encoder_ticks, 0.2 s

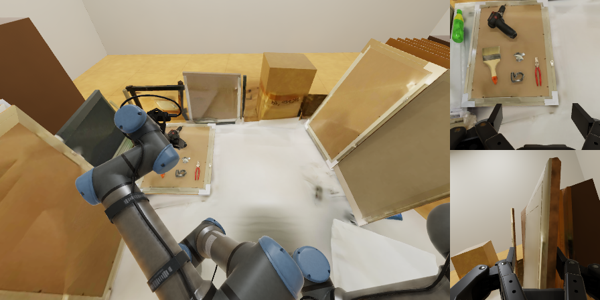R joints -170 -125 -72 45 160 46, 223 -871 546, 98 -14 16, -8 -94 -34, 52. L joints -46 -54 -110 -84 70 41, 381 308 441, 49 0 -87, -3 -100 -2, 87. Camera -128 58 972, 68 1 -73, 1 -100 -1
110,631,1224,2558,3869,2566,52,1525,1429,798,1096,2845,2515,87

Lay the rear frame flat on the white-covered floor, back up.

109,623,1265,2534,3868,2577,52,1525,1429,798,1096,2845,2515,87
